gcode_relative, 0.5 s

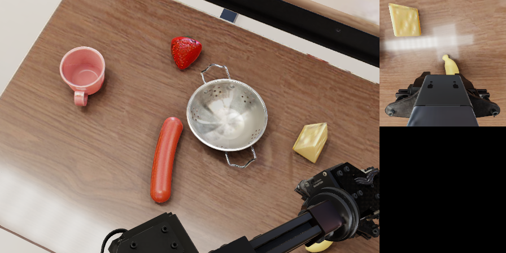R 279 -178 48, 6 10 -99, -19 -98 -11, 35. Camera 60 -95 771, 33 14 -93, 39 -92 0

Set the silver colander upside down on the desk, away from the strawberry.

G91 G1 X10.6 Y81.9 Z10.6 A36.9 B-6.2 C-35.7 S27.6
